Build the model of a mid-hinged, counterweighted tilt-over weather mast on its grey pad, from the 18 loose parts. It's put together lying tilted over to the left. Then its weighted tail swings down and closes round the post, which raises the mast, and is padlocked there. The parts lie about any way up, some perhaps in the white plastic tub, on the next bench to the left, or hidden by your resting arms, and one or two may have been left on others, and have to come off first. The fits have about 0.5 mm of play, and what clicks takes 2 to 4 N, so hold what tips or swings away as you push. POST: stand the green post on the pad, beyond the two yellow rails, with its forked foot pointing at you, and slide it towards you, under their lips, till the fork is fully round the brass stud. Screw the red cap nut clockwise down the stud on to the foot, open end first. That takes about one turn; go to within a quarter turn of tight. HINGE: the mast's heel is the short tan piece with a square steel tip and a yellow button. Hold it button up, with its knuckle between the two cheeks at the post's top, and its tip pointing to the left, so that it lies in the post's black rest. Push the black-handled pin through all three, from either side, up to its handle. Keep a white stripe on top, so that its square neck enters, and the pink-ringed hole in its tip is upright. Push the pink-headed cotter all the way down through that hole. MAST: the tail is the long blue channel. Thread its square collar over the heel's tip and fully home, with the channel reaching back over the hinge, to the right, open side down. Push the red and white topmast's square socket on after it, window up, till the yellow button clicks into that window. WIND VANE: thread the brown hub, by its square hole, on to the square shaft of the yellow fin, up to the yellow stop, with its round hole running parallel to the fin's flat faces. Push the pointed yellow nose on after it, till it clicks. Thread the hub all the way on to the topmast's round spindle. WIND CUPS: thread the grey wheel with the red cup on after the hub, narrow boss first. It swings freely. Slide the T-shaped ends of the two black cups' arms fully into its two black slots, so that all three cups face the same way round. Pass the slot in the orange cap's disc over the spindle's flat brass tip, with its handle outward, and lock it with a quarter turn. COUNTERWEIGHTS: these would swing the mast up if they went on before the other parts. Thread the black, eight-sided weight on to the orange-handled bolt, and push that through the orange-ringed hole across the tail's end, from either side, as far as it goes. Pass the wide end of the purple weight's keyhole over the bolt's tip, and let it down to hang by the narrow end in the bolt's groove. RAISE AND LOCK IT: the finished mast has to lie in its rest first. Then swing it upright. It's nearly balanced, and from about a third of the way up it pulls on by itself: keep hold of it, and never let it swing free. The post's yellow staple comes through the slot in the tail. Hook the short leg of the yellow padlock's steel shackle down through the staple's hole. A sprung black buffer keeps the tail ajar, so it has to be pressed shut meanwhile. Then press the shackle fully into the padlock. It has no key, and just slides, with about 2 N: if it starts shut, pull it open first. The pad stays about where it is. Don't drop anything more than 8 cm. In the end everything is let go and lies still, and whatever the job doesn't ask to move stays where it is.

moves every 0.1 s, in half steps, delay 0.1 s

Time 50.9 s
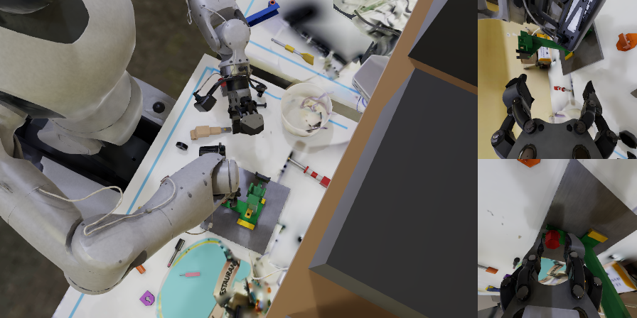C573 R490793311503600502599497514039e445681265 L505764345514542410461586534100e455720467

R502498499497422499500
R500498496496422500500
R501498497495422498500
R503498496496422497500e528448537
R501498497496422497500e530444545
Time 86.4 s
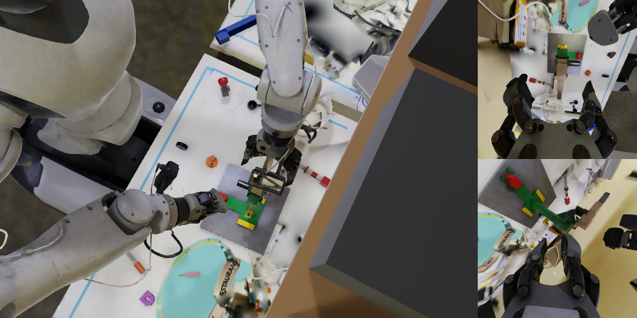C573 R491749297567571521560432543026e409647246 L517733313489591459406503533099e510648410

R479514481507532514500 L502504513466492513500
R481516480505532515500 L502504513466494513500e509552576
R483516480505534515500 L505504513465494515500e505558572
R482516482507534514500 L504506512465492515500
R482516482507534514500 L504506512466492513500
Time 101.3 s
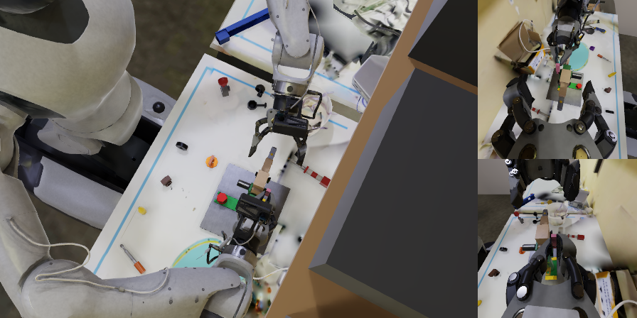C573 R518742304538527588592503460008e426686249 L521733318482545412402500520099e510671441

R499514503e514488506
R498508501
hold
hold
hold
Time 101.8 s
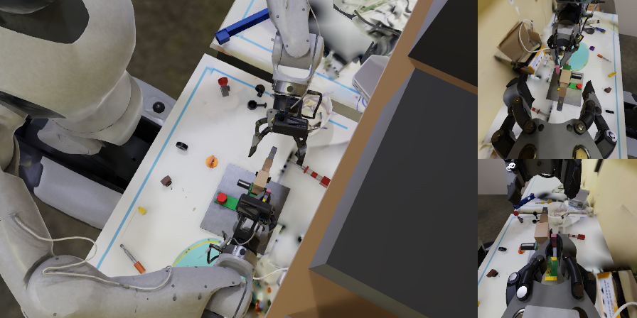C573 R518744305538527589592503460008e427684250 L521733318482545412402500520099e510671441

R498502501500500500514
R500502500500500500514
R498502501500500500511
hold
hold
hold
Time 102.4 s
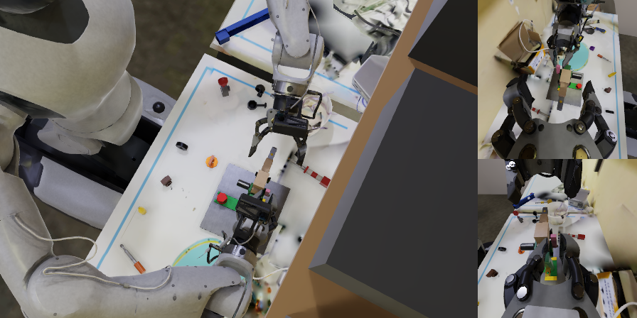C573 R518744305538527589592503460021e427684249 L521733318482545412402500520099e510671441

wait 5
R491492478 L505516524504508496460
R482486455 L513534547510518493460
R490488462 L516528537508510494460
R486494467500502500540 L517526534508510494479
R474496466500500500540 L515534548512520492491
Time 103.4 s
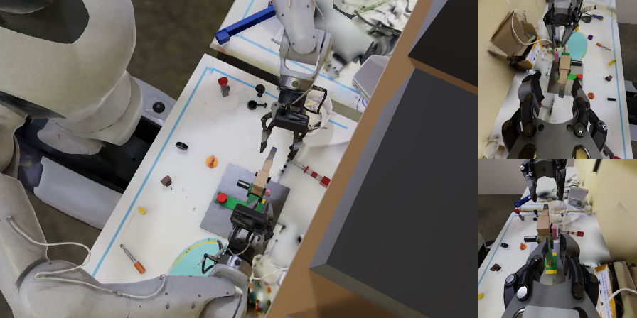C573 R515743299538527589592503460027e424684248 L522738325476550417404502529052e510671442

R468498460500500500540e483478488 L523540554513518491500
R459512476500500500540e480480488 L520538553511518490500
R447530489498500501535 L515540557511520490500
R441536494501500502519 L515544560513520491500
R441536494501502502506 L511542562512518494500
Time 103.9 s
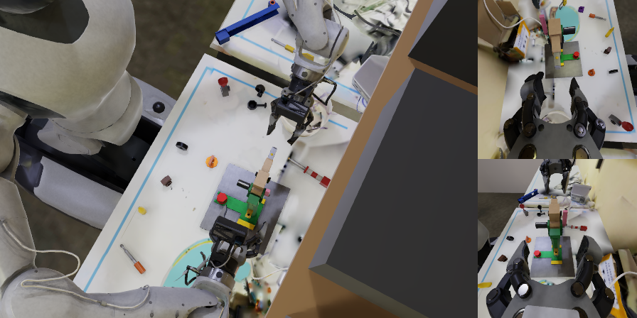C573 R505746293538527589592503460096e418681244 L526748339465560428412506547047e510671442

R441536494 L508540561512518492500
R441534494 L507540563512516492500
R462522497e488494495 L506526542507510496500
R462522497e491494496 L502526544507510496500
R454528498 L495532556510514493500e500486500
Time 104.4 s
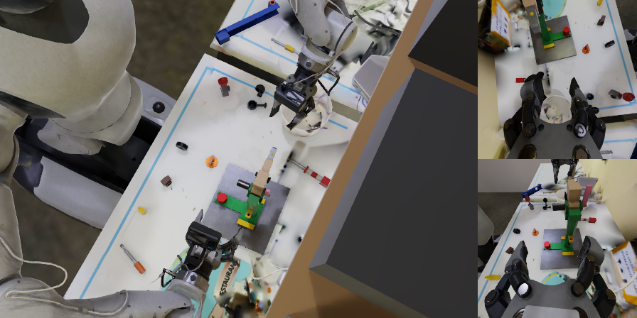C573 R492754292538527588591503459099e411683241 L528756353460569439421507560047e509672442

R444534495 L496538567511514495500e501482502
R462524495 L498522546507510496500
R471516497 L498520544506510495500
R472516498 L492522555506512495500
R465522497 L487528567509512495500
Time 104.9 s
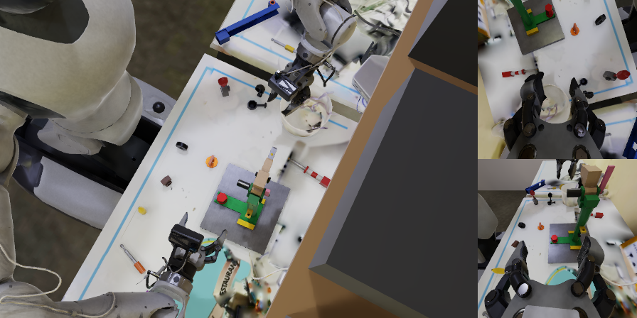C573 R482760292538527588591503460099e406683240 L526763367457574449428506570047e509670444

R477516498 L491518545505508497500e500480500
R491506500 L488514542503506496500e499476503
L484518557506510495500
L479524569507510496500
L486514543504506498500
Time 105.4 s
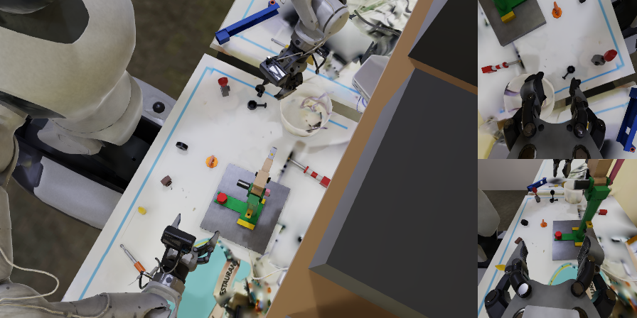C573 R479763291538527588591504460099e405684240 L523769381456579457435505576047e507666447

L481512543504506498500
Re510492502 L475512553503506496500
Re512492501 L470516565504506498500
L481510541e493486513
L478510540502504499500e491486513
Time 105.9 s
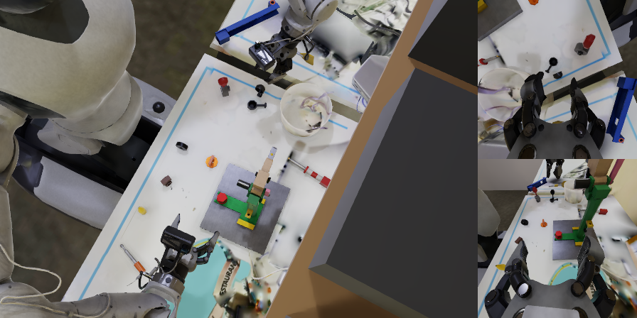C573 R478763291538527588591504459099e405683240 L518773395455581462439504579047e503665455

L472512555504506498500
L466514566504504498500
L478508540
L478508540502502499500
L474512551504506498500
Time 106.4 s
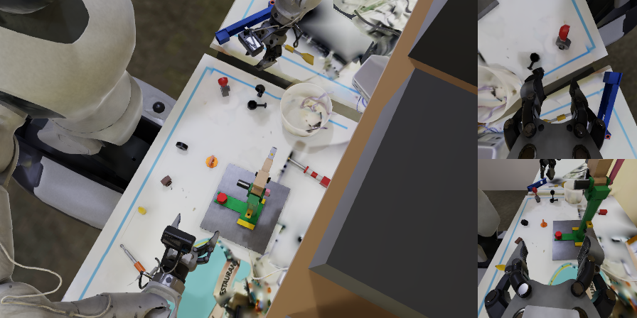C573 R478763291538527588591504460099e406683240 L512776407456583465442503581047e499664461

L467514564504506498500
L477508539
L477508539500502500500
L474512551502504499500
L467516564504504498500
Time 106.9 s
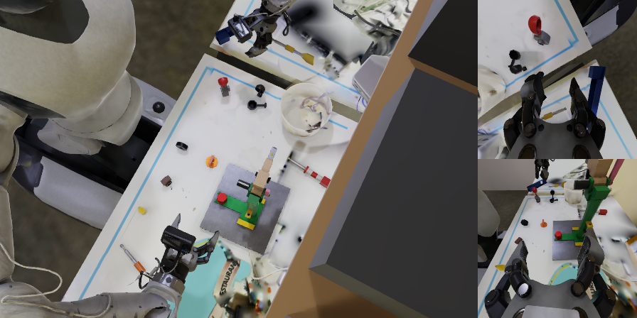C573 R478763291538527588591504460099e406683240 L506779420455584469446502584047e493664468

L478508540
Re510492502 L479508538500502500500
Re510492502 L476510546501504497500
L473512549502504499500
L478508536
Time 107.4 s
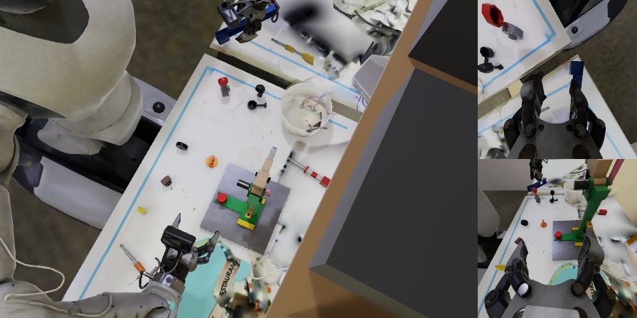C573 R479762291538527588591504459099e407682240 L499782434456585473449500586047e485666476

L488504522502502499500
L491504518
L492502515
L488504517500502500500
L492504515
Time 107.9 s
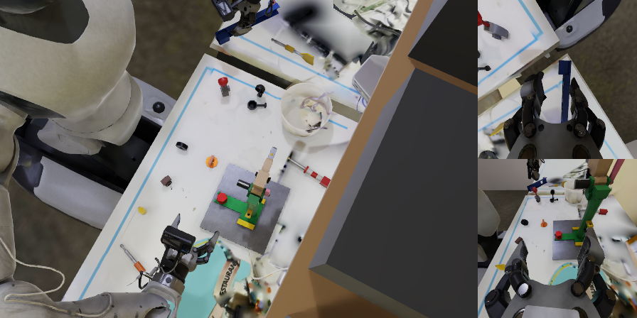C573 R478763291538527588591504460099e407682240 L496783440455586475450500587047e479668480

L495502512
L495502512
L495504512501500497500
L496504511
L497500504
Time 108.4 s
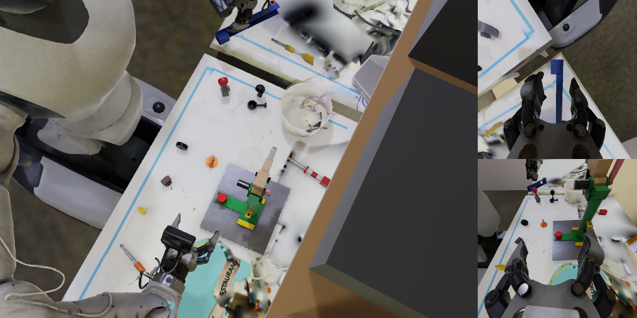C573 R478763291538527588591504460099e407682240 L494784444456586476451499587047e475671482

hold
hold
L503498496
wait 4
L494520492500502500500
L487536484
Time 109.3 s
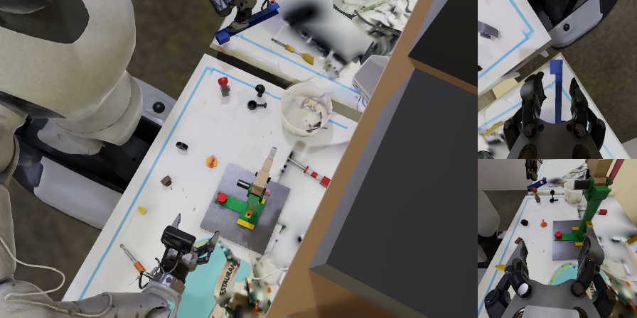C573 R478763291538527588591504460099e407682240 L494785443457586474451501587047e474671482

L480528501506504504500
L478526505506502504500
L483528497
L485526496
L487522500
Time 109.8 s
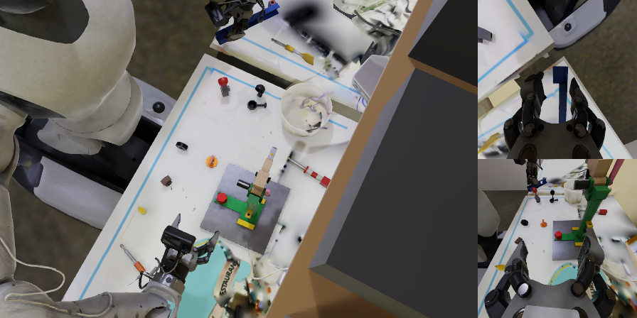C573 R478763291538527588591504460099e407682240 L491792440456587476452500588047e486667475

L489518501
L491514500
L493514499
L496510500
L495510503
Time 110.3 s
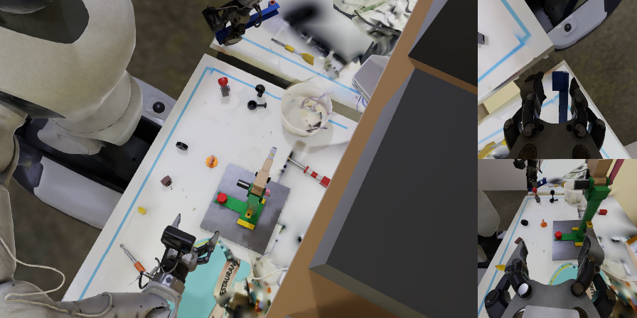C573 R478763291538527588591504460099e407682240 L489795439456587476452499588047e490668471

L496512500
L494510501
L496506502500502500460
L499504503500500500460
L499502503500500500466
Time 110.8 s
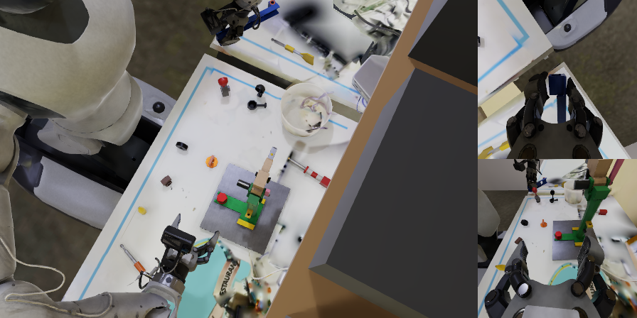C573 R478763291538527588591504460099e407682240 L488797439456587477452499588034e491669470

L500502504502500499467
L500502504502500499467
L499502503500500500467
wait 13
L500472500501498502490
L501442497
L503436467495486512490
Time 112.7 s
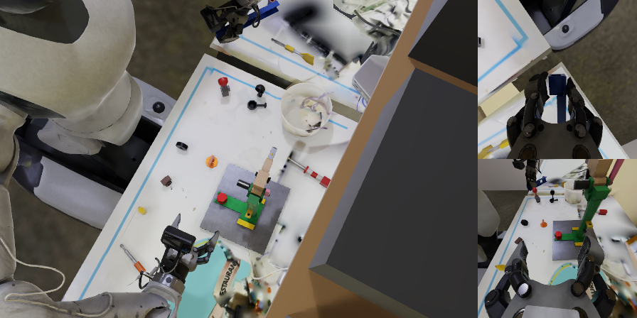C573 R478763291538527588591504460099e407682240 L487793440454586478452497588033e489668472

L503444440492474520490
L502456443495474525490
L501464444493474526490
L499468449496474527490
L494468449498474528490
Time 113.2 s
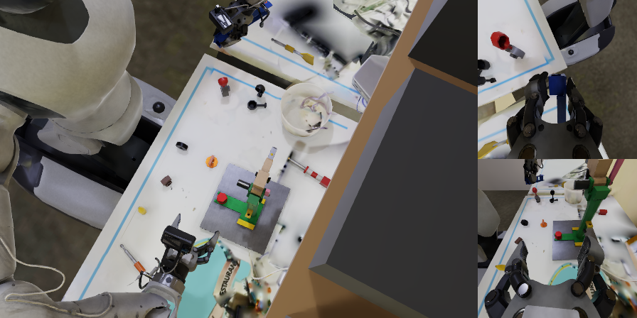C573 R478763291538527588591504460099e407682240 L487780426445574462435491576033e488666473

L498468447497476529490
L498468447496476527490
L497470450497474526490
L496468448496474527490
L497470445495474530490
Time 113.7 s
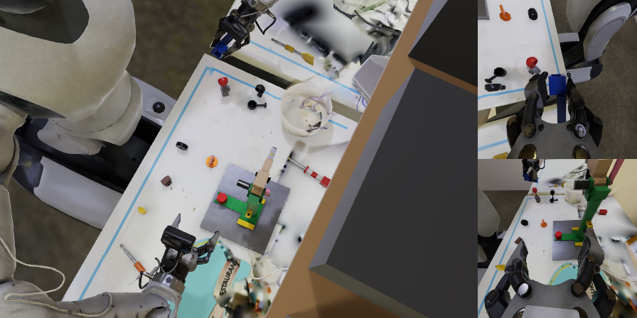C573 R478763291538527588591504460099e407682240 L486771411439557445423475559033e493667468

L497472445497474529490
L496476448496474527490
L496476448496474527490e522500473
L493478447497474529490e527500469
L492480448497476529490
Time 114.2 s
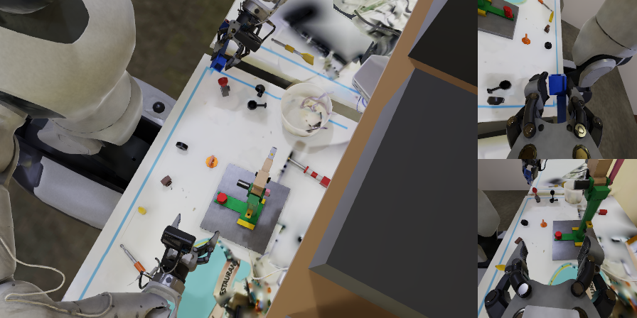C573 R478763291538527588591504460099e407682240 L487764397443539428419457540033e497668464

L492482448497476529490
L490484449497476529490
L493486447495474530490
L493488447495474530490e523512466
L491488446495476530490e523512461
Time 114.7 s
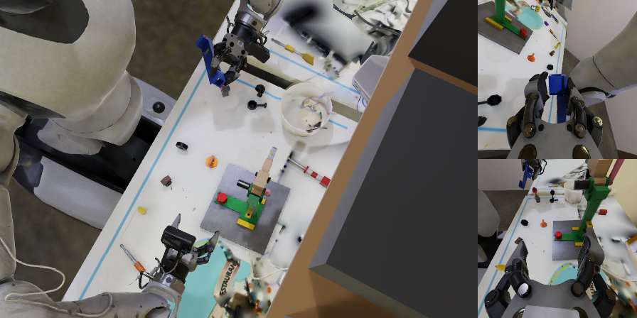C573 R478763291538527588591504460099e407682240 L487759382455522413425438523033e501671459

L490492449497476529490
L492494448497474529490
L491494446495474530490
L493494445495476530490
L491496446495476530490
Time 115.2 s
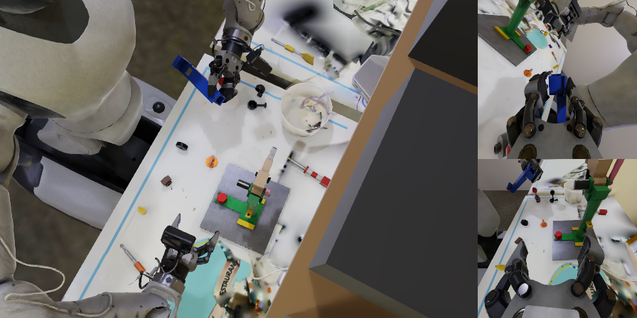C573 R478763291538527588591504460099e407682240 L486757368474509404439421510033e505676451

L493496445495474530490
L491498446495474530490
L493498445497476529490
L493498445497476529490
L493500445494474528490
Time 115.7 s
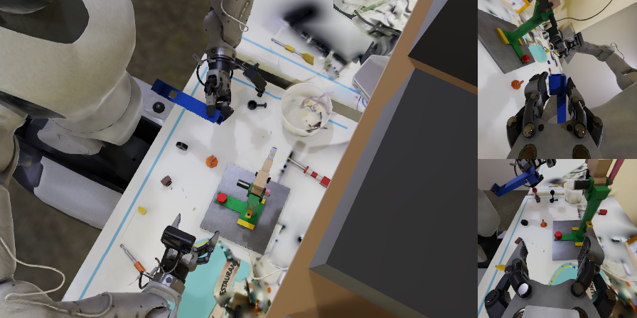C573 R478763291538527588591504460099e407682240 L486756354497501400460408501033e507684443

L490502445494474528490e492550479
L490502445495474530490e490550480
L493500450494476528490
L493500468496486518490
L494502474498490514490
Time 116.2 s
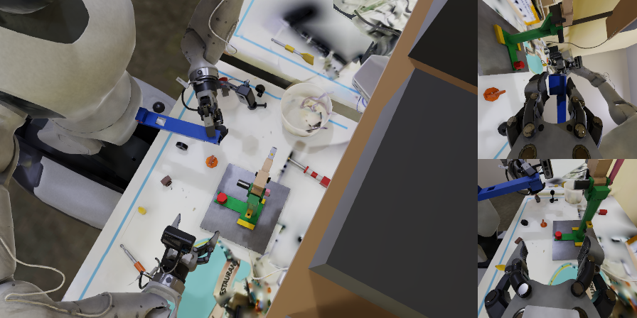C573 R478763291538527588591504460099e407682240 L485756340519498402482402499033e506695437

L500504473498486514490
L495500473496488513490e487528497
L495500480497492513490e487526505
L499502489500492509490
L499500489499494507490
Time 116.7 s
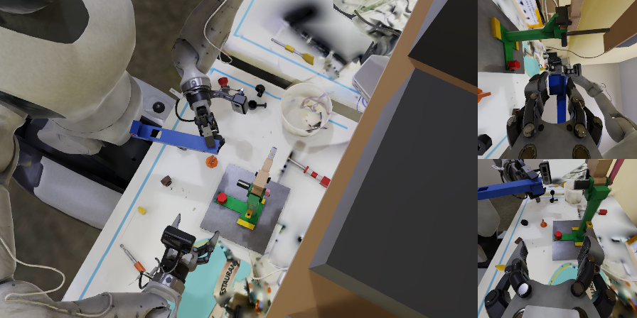C573 R478763291538527588591504460099e407682240 L485757335529499404493400499033e504700434

L498500487499494507490
L499500485499494507490
L497502486497494508490
L497500490498494505490e488518506
Le490512512
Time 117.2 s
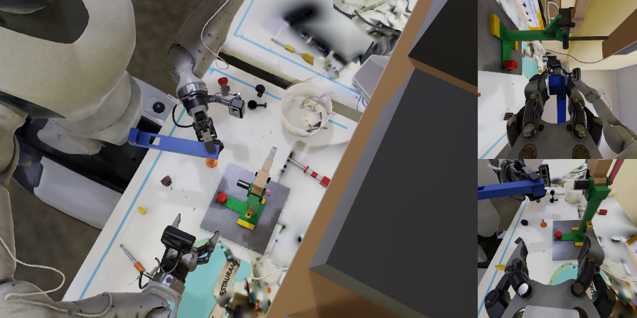C573 R478763291538527588591504460099e407682240 L485757331534500406499400500033e504703432

hold
hold
hold
R500490509499494498500e503494501
R502460535498482492500e509482500
R501420569498466483500e514462502
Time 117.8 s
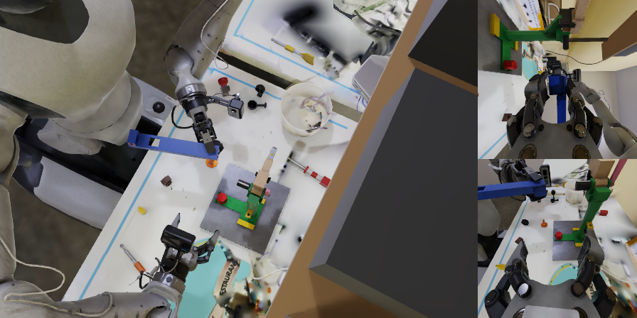C573 R478761293535527589593502463099e408680240 L485757331535500406500400500033e503704433

R492386596495450476500e520444503
R473368610487438471500e521426505
R447362612479428463500e517410512
R419374601470420459500e511398517
R398396578459416458500e503390523
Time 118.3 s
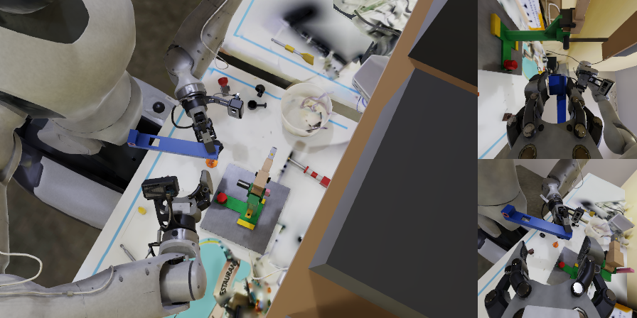C573 R469734317493536593596478516099e411664242 L485757331535500406500400500033e503704433

R385424547449416456500e490388530
R386450515443420455500e478388536
R399474486439426455500e469394540
R418488461438434457500e463406541
R438496448443444462500e460422540
